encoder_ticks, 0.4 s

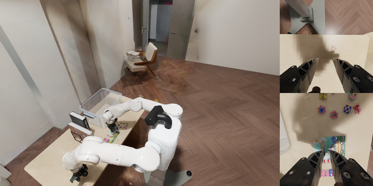R joints 2 -97 -65 -39 -107 -20 -55, 526 -49 30, -1 0 -100, -100 -2 1, 19. L joints -31 -59 93 -80 29 -38 5, 419 393 72, 0 0 -100, -11 99 0, 39. Camera -158 501 1169, 43 -67 -61, -84 -54 0
2066,946,1313,1601,832,1816,1426,19,1696,1381,3101,1135,2379,1611,2108,39

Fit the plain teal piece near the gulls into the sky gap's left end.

2030,912,1303,1666,809,1856,1408,15,1696,1381,3101,1135,2379,1611,2108,40
